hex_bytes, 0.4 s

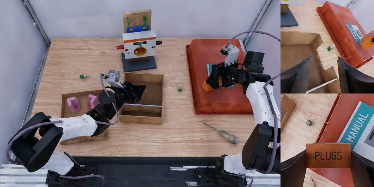R 314 770 533, -40 62 68, 90 11 43, 70. L -17 770 495, 54 4 84, 71 -56 -43, 46. Camera 947, -1 86 51, 100 1 0

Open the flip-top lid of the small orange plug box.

7735D279A8468828A6AAB79E87B72877170797E751
